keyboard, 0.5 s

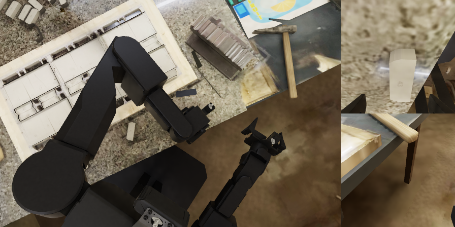R 364 853 41, 51 39 77, 84 -2 -55, 100. L 46 815 34, -17 98 -12, 63 1 -78, 58. Camera 864, 0 99 11, 100 0 0

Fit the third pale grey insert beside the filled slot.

R> x1 L> a1 f2 s1
